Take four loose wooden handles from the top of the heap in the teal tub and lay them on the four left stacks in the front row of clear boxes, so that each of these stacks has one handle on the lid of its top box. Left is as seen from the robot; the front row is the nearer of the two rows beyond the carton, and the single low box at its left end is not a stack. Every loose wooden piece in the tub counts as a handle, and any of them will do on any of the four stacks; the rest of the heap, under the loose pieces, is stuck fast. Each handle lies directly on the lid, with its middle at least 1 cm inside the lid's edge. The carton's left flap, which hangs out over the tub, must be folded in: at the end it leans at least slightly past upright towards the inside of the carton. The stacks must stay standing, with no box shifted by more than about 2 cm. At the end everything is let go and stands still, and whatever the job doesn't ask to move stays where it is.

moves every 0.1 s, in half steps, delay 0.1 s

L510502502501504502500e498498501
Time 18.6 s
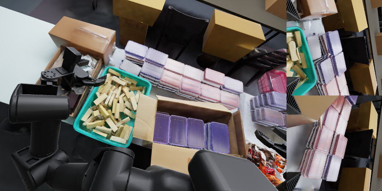C568 R682644273494560580600499509108e650654177 L472643338549557566579502439109e437646232

L538506502502516504500e494492505
L575516500501532506500e487482511
L606528489500546509500e482474518
L624542476498556510500e478470519
L632554457495562507500e477466522
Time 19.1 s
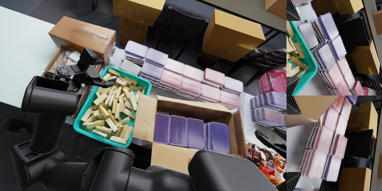C568 R682644273494560580600499509108e650654177 L489646337562558552560507420109e435642234

L629562436492562506500e480464523
L615566421491560504500e481466520
L595564412489556501500e484468519
L572558415489546501500e487472515
L549544430491534500500e490478511
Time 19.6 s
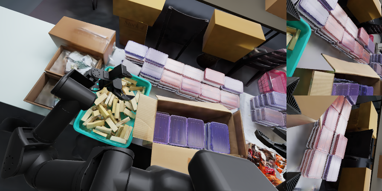C568 R682644273494560580600499509108e650654177 L519660319578561511511504401109e431634239

L527528454493520499500e495486507
L508514480496508500500e497494504
L500504496
hold
hold
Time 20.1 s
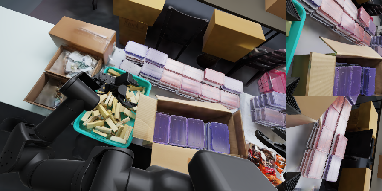C568 R682644273494560580600499509108e650654177 L524665312579561499498500400109e429632240

hold
hold
L514470473500500504460
L529440449501500506460
L552426455503502512460
L568430472504500513465
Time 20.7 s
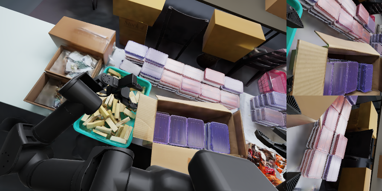C568 R682644273494560580600499509108e650654177 L528657305577564498499498400079e429629243

L570450484506502513480
L567470492505502511490
L563480497503502510500
L564492498503502510500
L575502495504502509500
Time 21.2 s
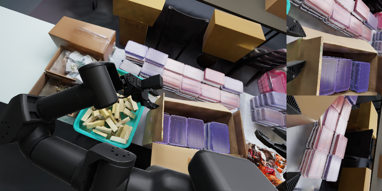C568 R682644273494560580600499509108e650654177 L545649301570571498499498400053e434618265

L581504488503504505500
L569518491503504505500e577520569
L560534491502502508500e565508553
L519482498502502504500
L487420502503504496500
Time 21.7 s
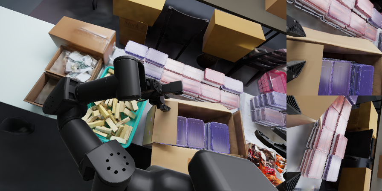C568 R682644273494560580600499509108e650654177 L560653299565576498498500400053e452625284

L476406520508500494500
L477420517506500495500e464432495
L487458511e467448491
L493488512
hold
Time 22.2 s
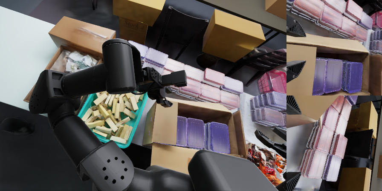C568 R682644273494560580600499509108e650654177 L556637301567574500497502400053e448614285

hold
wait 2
L495506504501498502500e496498495
L482526518501492506500e484490490
L460554537502482513500e472482478
L432580552501474521500e459474466
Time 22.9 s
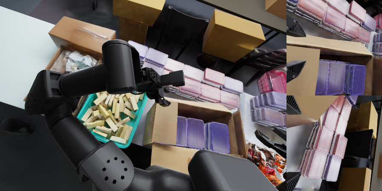C568 R682644273494560580600499509108e650654177 L553641304565576503501503400053e446613283

L403598557500468527500e452466456
L376610561499460529500e446462444
L348616557497456530500e444460434
L324618540495452531500e445460422
L305612524498450532500e449462416
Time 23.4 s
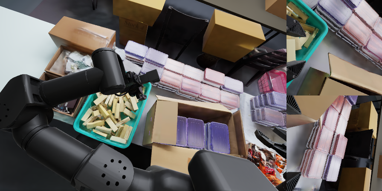C568 R682644273494560580600499509108e650654177 L523667319540589522533508406053e433604270

L301602500496452529500e456466412
L305588482495452527500e463470413
L320574466496456524500e473474420
L350560454496464520500e481478432
L386544457496472515500e488486448
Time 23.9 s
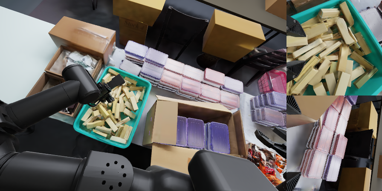C568 R682644273494560580600499509108e650654177 L475689318507595530566519427053e424596249

L436524473497484508500e494494469
L477508489499494503500e497498490
L496500500
hold
hold
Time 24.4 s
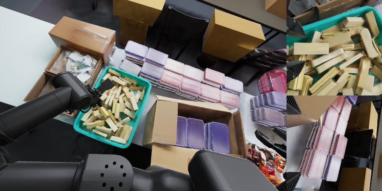C568 R682644273494560580600499509108e650654177 L463694314498596529572522434053e422594243

hold
L495530504
L491558509
L492570502
L496556500
L498544501
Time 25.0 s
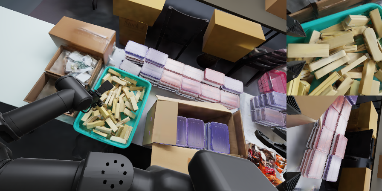C568 R682644273494560580600499509108e650654177 L461703316498595530572522434053e423596245

L500524500499500498460
L503510496499500498460
L502504499500500500460
L499502498498500501468
L501502497498500501468
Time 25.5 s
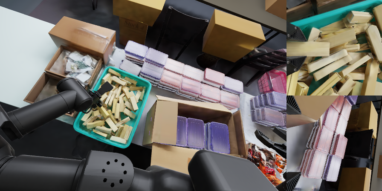C568 R682644273494560580600499509108e650654177 L461707316499595530572522435032e423597247

L502502499500500500468
L506476495
L511450490
L513432496
L509428500
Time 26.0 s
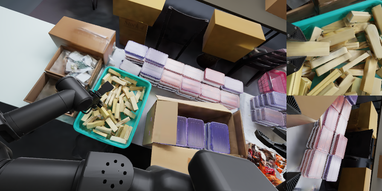C568 R682644273494560580600499509108e650654177 L462701314499596529573521434032e422596245

L504454503
L499480507
L498496501
L498496501
L498496501
L496496502
L496498502
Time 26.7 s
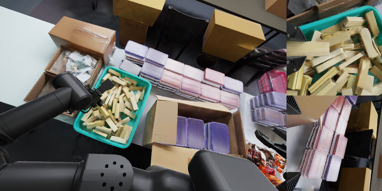C568 R682644273494560580600499509108e650654177 L463694314499595530572521434032e422594243

hold
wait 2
L504500505e501502506
L520502519501500497490e502508519
L546508536502500490490e507518537
L572512552504500485490e512524552
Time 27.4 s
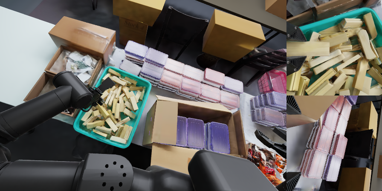C568 R682644273494560580600499509108e650654177 L465694316500595531573521435032e423595246

L593512569507500481490e519532567
L613514579508498479490e526538578
L632512586506496475490e538542588
L649508589505496473490e550544596
L663504591507492472490e562548597
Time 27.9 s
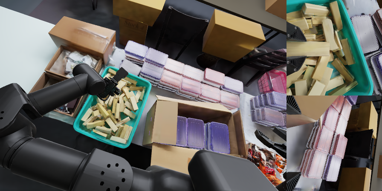C568 R682644273494560580600499509108e650654177 L492696336516592536578510438032e430604263

L676502585504490471490e576548599
L685500576500488471490e590548596
L691496570498486472490e603546590
L695492560497486475490e615542583
L695488546495484476490e622536570
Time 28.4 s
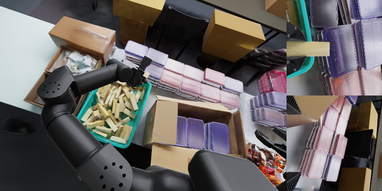C568 R682644273494560580600499509108e650654177 L537696356534585541585491449032e452615287

L694486529491482477490e628530559
L684490514489482481490e631526546
L675490500488484484490e631520533
L660490488488484488490e626516522
L648490476489484490490e620510509
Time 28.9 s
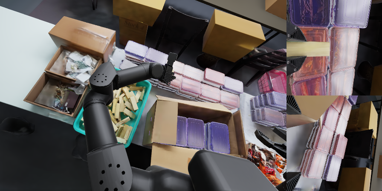C568 R682644273494560580600499509108e650654177 L583693362541582540590472465032e483622299

L633492467487484491490e609506501
L613494464486488493490e598504495
L595494463489490496490e584502491
L578494467490492498490e568500490
L557496471492494497490e551498491
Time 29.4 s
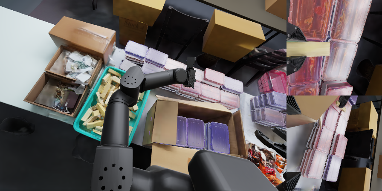C568 R682644273494560580600499509108e650654177 L612691355541584536591464481032e507624300

L534498484496496497490e528500493
L514500491e513500496
L506502495
L505502496
L506502495
L506502495
L505502493
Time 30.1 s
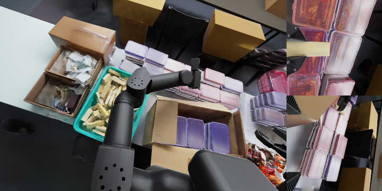C568 R682644273494560580600499509108e650654177 L617690352541584535591462484032e513623299

L505500496
L503500496
hold
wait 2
L512528497
L524554495
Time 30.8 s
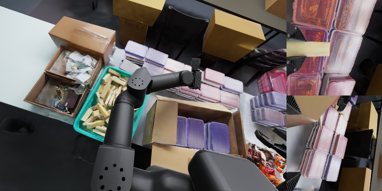C568 R682644273494560580600499509108e650654177 L618691352541584535591462483032e514624298

L521556492
L508534498
L504520503
L501510502500500500521
L500502500500500500521
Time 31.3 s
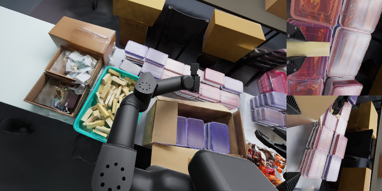C568 R682644273494560580600499509108e650654177 L622700351541584535591462484033e520626295

L501498502500500500518
L501500502500500500507
hold
hold
hold
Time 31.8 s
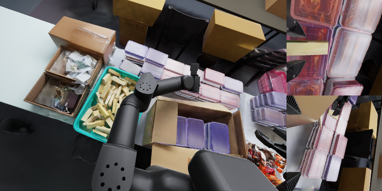C568 R682644273494560580600499509108e650654177 L622700351541584535591462484051e519626296

hold
L492480502
L484460503
L477448511
L475448512
L484468508
L492488506
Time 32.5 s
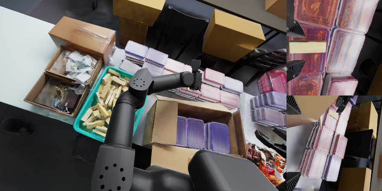C568 R682644273494560580600499509108e650654177 L619691351541584535591462483051e515624298

L493500503
L494502505
L494502505
L494502505
L495500503
L496500502
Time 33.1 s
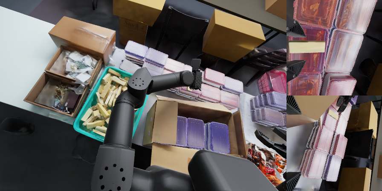C568 R682644273494560580600499509108e650654177 L618690351541584535591462483051e514623298

hold
hold
L481504507501500506500e493496503
L427516519505504520500e468482513
L351530536507510539500e433462523
L273540549509512556500e404446526
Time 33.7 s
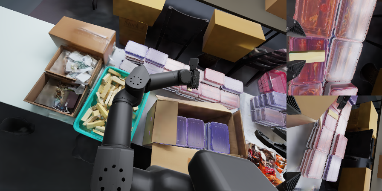C568 R682644273494560580600499509108e650654177 L608693353533588535594472480051e508621300

L212534547505508566500e382432521
L165526527499506572500e367426508
L295508512497502541500e418454499
L289500490492498539500e417458489
L223496449481500553500e389446476
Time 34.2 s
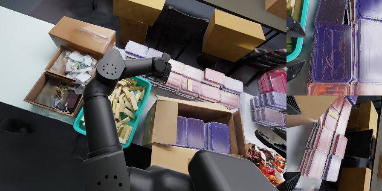C568 R682644273494560580600499509108e650654177 L542700360489593534595520475051e482607303

L292498473489496536500e419464479
L335492452484498527500e430470474
L311488420477498531500e417468462
L311492420478494528500e415474456
L399494442486498513500e451486472
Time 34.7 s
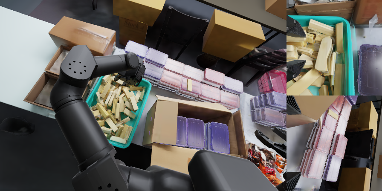C568 R682644273494560580600499509108e650654177 L487698345458589517584546471051e461598296

L465496477495500504500e481492489
L493498495
hold
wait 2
L489526510504498505500
L476552520508494512500
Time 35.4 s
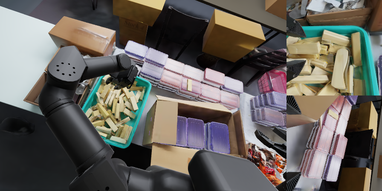C568 R682644273494560580600499509108e650654177 L478698341454587514582548470051e456597293

L476556514505494511500
L479548508503498505500
L477544509
L482532504e512504507
L490518503e510498506
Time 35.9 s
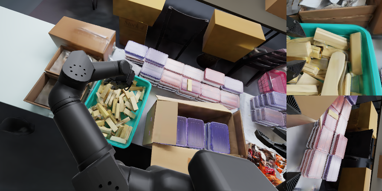C568 R682644273494560580600499509108e650654177 L472710344449584516581554475051e459602295

L498504505501500502460
L502502504500500500460
L503502501500500500460
L501502502500500500467
L503502501500500500467
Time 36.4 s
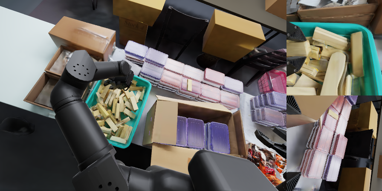C568 R682644273494560580600499509108e650654177 L471711344448584516580554475034e460601296

L503502501500500500467
L519472493
L539440488
L548422493
L546420494
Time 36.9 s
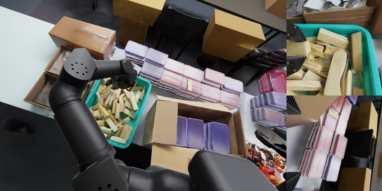C568 R682644273494560580600499509108e650654177 L476704342448584515580554474034e460599296

L525452497
L508484503e503478501
L496498500e503486501
L499496503
hold
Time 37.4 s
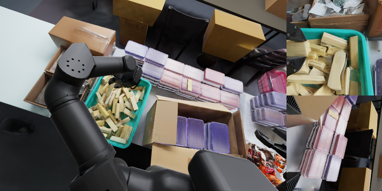C568 R682644273494560580600499509108e650654177 L480696341448584515580554475034e461594296

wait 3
L514496511504500498490e505498502
L553484537511496490490e519498511
L608468568522490481490e538498519
L660450590530484470490e559500525
L703432596532478460490e574502529
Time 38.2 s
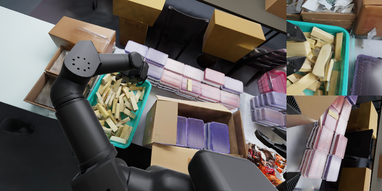C568 R682644273494560580600499509108e650654177 L496691351456587522587548486034e467593298

L735414589531474450490e587504529
L757400570526470443490e596508525
L760392542516468437490e603512520
L749388516507466435490e601514512
L726392494496464436490e597514504
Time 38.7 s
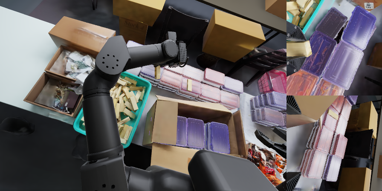C568 R682644273494560580600499509108e650654177 L558667369492593535598501519034e489595304

L696404475487466440490e590516499
L659420466479468448490e579516493
L624438463477474458490e567514492
L587456469479480470490e549510492
L548476479485488483490e529506495
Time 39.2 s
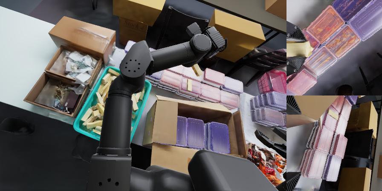C568 R682644273494560580600499509108e650654177 L601645362527593525580464548034e509598304

L518492491495496494490e510504497
hold
hold
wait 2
R494484516499492489500e513490505
R474442557502474463500e545466516
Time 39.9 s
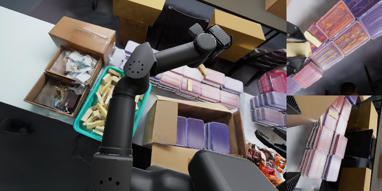C568 R682644274494560580599497510108e651653178 L605643360531593522576462552034e513598303

R440396602507454435500e579432531
R403376617508442419500e593404537
R376386606509440421500e589388537
R375418577508446434500e568396527
R413454541506466457500e538430515
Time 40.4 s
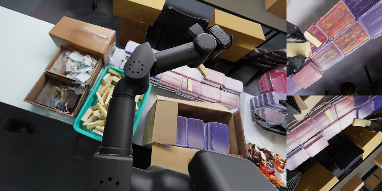C568 R661619298494558581569444546108e668635184 L605643360531593522576462552034e513598303

R465486515501486484500e514470507
R493498503
hold
hold
hold
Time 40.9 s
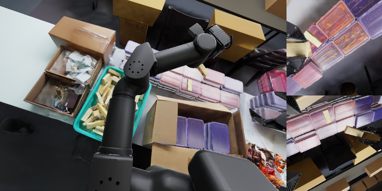C568 R653615302492558581556435551108e672628186 L605643360531593522576462552034e513598303

R497500504e501500502
R497504512501500506500e500504509
R496510524500500513500e500510518
R493518537501500520500e498514528
R484522550500500524500e496518537
R476526560500498529500e496518548
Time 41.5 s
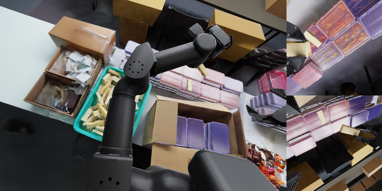C568 R651618308486556581562441552108e672629190 L605643360531593522576462552034e513598303

R467526569499498531500e494516556
R458530573497498530500e493512565
R445532580494496529500e493506574
R434536580491494528500e491500579
R427536579490496525500e489494583
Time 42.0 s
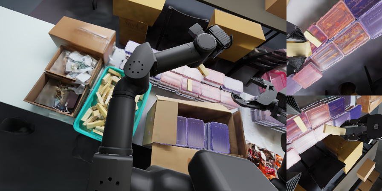C568 R640627326469553579574462555108e671632206 L605643360531593522576462552034e513598303

R422536577487496519500e488484586
R419534572485494514500e488476586
R424534563485496510500e486468582
R431534555485498505500e484464574
R440534546484500499500e484458570
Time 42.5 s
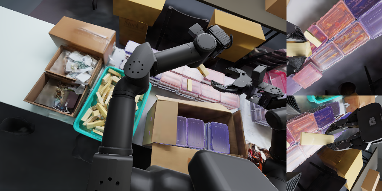C568 R621637344458557571577481561108e667627225 L605643360531593522576462552034e513598303

R452530539487502495500e485456561
R465526532488502493500e485458552
R477524526489502492500e486460544
R485516520492504493500e490466534
R493512514495504494500e492474524
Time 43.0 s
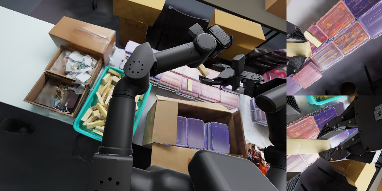C568 R612645352462567564578485561108e664618239 L605643360531593522576462552034e513598303

R497506508496502495500e494484516
R499502503e497492508
hold
hold
hold
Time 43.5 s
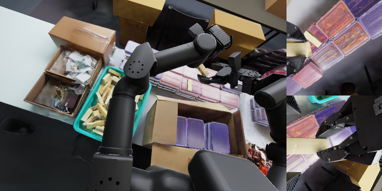C568 R611646353465569563579485560108e663614241 L605643360531593522576462552034e513598303

hold
R497502499500498500460
R497502499500498500460
R501500502500500500460
R503498501500500500460
R500498500500500500460
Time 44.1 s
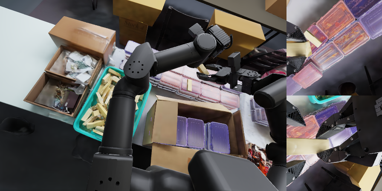C568 R611646353464569563578485561066e663614242 L605643360531593522576462552034e513598303

R500500500500500500460
R500500500500500500460
R500500500500500500466
R500500500500500500468
R500500500500500500468
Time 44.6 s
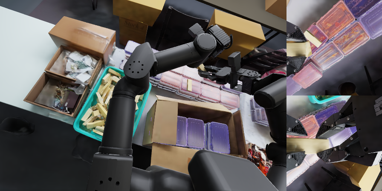C568 R611646353464569563578485561032e663614242 L605643361531593523576462552034e513598303

R500500500500500500468
L500500500500500500540
L500500500500500500540
L500500500500500500540
L500500500500500500524
L500500500500500500511
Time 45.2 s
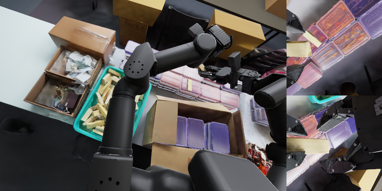C568 R611646353464569563578485560032e663614242 L605643361531593523576462552072e513598303

hold
hold
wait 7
R512514503498502501490e501502497
R551548509489510505490e503508492
R604596513480520509490e507514486
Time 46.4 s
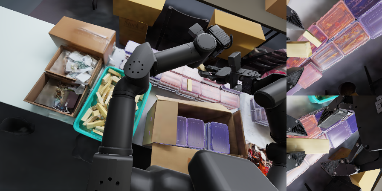C568 R613648354464570562579487560032e663615241 L605643361531593523576462552080e513598303

R648636504474528510490e509518478
R677662484469534510490e510520475
R688664461470534508490e512520474
R680650445474530506490e510518475
R647620441479526503490e508514479
